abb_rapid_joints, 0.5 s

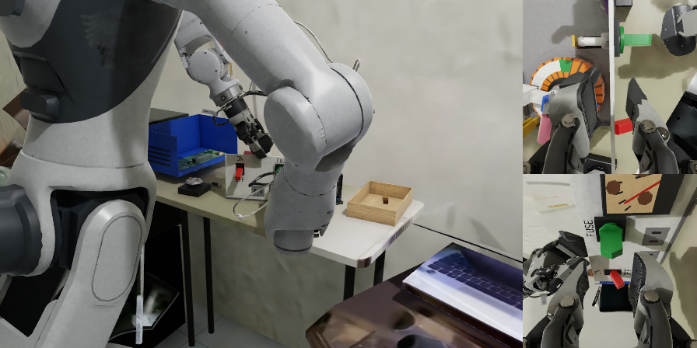R joints -91 -35 37 -89 33 -49 -2, 315 -179 86, 77 64 1, 0 0 -100, 39. L joints -30 -101 56 -100 -43 12 5, 349 -94 132, 24 -47 -85, -89 -45 -1, 22. Camera -517 -756 445, 75 58 -32, 61 -79 0
T_ROB_R: MoveAbsJ [-90.6,-34.8,37.4,-88.5,32.7,-49.1,-2.3], vmax, fine, tool0;
T_ROB_R: g_MoveTo 39.5;
T_ROB_L: MoveAbsJ [-29.9,-100.5,55.8,-100.4,-42.6,11.7,5.1], vmax, fine, tool0;
T_ROB_L: g_MoveTo 22.1;

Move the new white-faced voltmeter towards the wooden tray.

T_ROB_R: g_MoveTo 39.6;
T_ROB_L: MoveAbsJ [-26.3,-99.9,54.7,-97.5,-39.8,12.9,3.2], vmax, fine, tool0;
T_ROB_L: g_MoveTo 21.5;
